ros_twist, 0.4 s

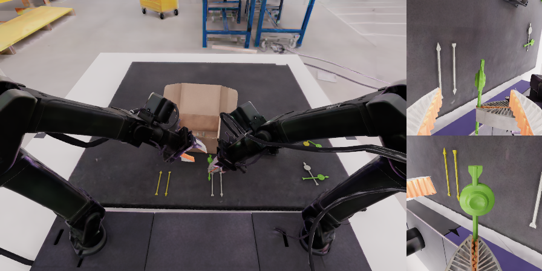R 181 -26 106, 2 68 -73, -4 -73 -68, 2. L 220 19 128, 16 -73 -67, -1 -67 74, 53. Camera -220 2 629, 72 0 -69, 0 -100 0

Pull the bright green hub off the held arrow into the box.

right_twist: {linear: {x: 0.000, y: 0.001, z: 0.001}, angular: {x: 0.00, y: 0.00, z: 0.00}}
right_gripper: {position: 0.000}
left_twist: {linear: {x: -0.001, y: -0.043, z: -0.019}, angular: {x: 0.01, y: -0.04, z: -0.06}}
left_gripper: {position: 0.054}
